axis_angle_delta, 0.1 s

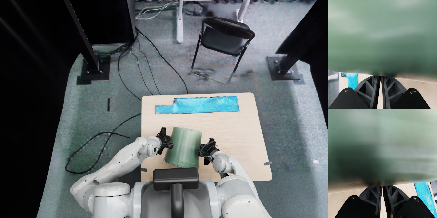R 270 -190 160, 52 27 -81, 85 -22 47, 0. L 322 -5 158, 33 -48 -81, -86 21 -47, 0. Camera 21 32 1316, 39 -1 -92, -3 -100 0

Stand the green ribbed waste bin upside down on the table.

right position: 0.2 -0.8 1.6; rotation: -0.09 -1.00 0.05 10.7; gripper: 0.0
left position: -0.5 -4.0 1.8; rotation: -0.42 -0.85 -0.30 11.3
